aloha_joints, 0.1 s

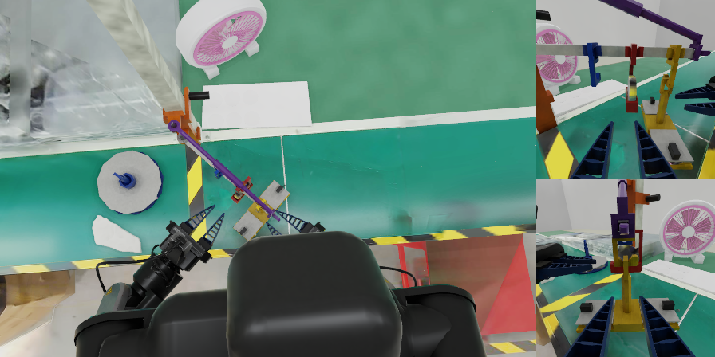R joints 29 -22 30 -94 28 -38 -68, 209 -20 92, 71 70 -9, 70 -71 0, 31. L joints 28 27 -17 -92 -34 -49 51, 235 115 100, 71 -71 -6, -71 -71 3, 25. Camera 129 3 1147, 17 -1 -99, -8 -100 0
[0.486, 0.463, -0.296, -1.610, -0.592, -0.849, 0.886, 0.25, 0.502, -0.385, 0.517, -1.637, 0.494, -0.661, -1.192, 0.31]

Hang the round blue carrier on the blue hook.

[0.379, 0.548, -0.239, -1.419, -0.561, -0.935, 0.830, 0.26, 0.502, -0.385, 0.517, -1.637, 0.494, -0.661, -1.192, 0.32]
